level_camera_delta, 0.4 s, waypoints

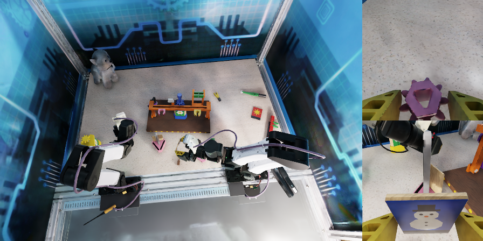R -26 863 317, -90 27 35, 36 -2 93, 51. L -325 926 470, -34 51 79, 92 2 38, 41. Camera 982, -2 89 47, 100 2 0

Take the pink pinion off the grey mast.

R500500500500500500459 L503504500502503498498
